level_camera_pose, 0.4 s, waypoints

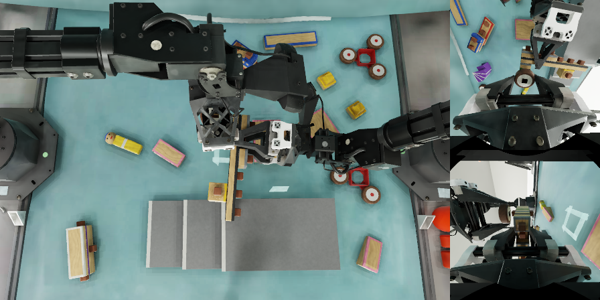R 23 541 130, -100 2 7, 2 100 -1, 29. L -10 489 168, 1 100 2, 8 2 -100, 51. Camera 668, 1 98 21, 100 -1 0
R506635283400502507502600499029 L497622292501600502508502400051

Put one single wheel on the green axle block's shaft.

R506635283400502508502600499000 L497623292500600502506502400010
